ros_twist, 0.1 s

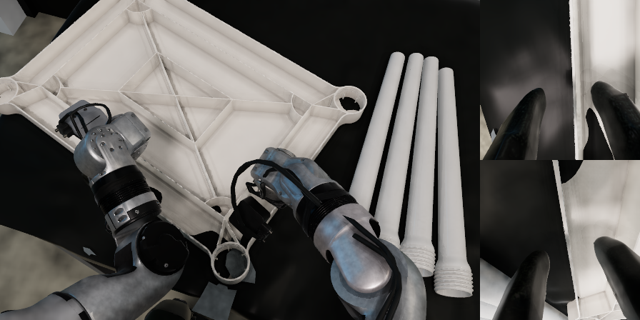R 347 -16 50, 26 -6 -96, 27 96 1, 36. L 276 276 50, -8 46 -89, 94 -26 -22, 35. Camera 89 -38 714, 39 15 -91, 35 -94 0

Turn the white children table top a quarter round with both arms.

right_twist: {linear: {x: -0.002, y: 0.005, z: -0.035}, angular: {x: 0.00, y: 0.00, z: 0.00}}
right_gripper: {position: 0.036}
left_twist: {linear: {x: -0.001, y: 0.003, z: -0.036}, angular: {x: 0.00, y: 0.00, z: 0.00}}
left_gripper: {position: 0.036}
